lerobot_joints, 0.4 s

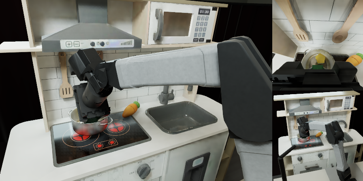R joints 29 111 95 -27 19 18, 470 207 42, 76 4 -65, 5 -100 0, 33. Camera -23 300 355, 82 -41 -39, -43 -90 5
{"j1.pos": 28.5, "j2.pos": 111.4, "j3.pos": 94.9, "j4.pos": -27.2, "j5.pos": 19.0, "j6.pos": 17.5, "grip.pos": 45}

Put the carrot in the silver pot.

{"j1.pos": 28.6, "j2.pos": 110.8, "j3.pos": 95.3, "j4.pos": -27.6, "j5.pos": 19.1, "j6.pos": 17.5, "grip.pos": 65}
